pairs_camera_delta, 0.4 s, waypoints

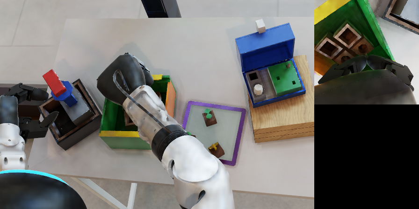R -58 -28 918, 14 17 98, -83 -52 21, 2, tips -19 85 124, -17 91 119, -51 43 53. L -216 2 916, 79 -26 56, -53 -74 40, 36, tips 20 58 127, 16 96 125, 47 33 51. Camera 854, -23 -41 -88

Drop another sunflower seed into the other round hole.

R: position x=+0 y=+5 z=+3 rotation rx=-0.3 ry=+0.6 rz=-1.2 grip=-2 thumb thumb_x=+0 thumb_y=+0 thumb_z=+0 index index_x=+0 index_y=+0 index_z=+0 | L: position x=+0 y=+0 z=+0 rotation rx=+0.0 ry=-0.1 rz=+0.0 grip=+5 thumb thumb_x=+0 thumb_y=+0 thumb_z=+0 index index_x=+0 index_y=+0 index_z=+0
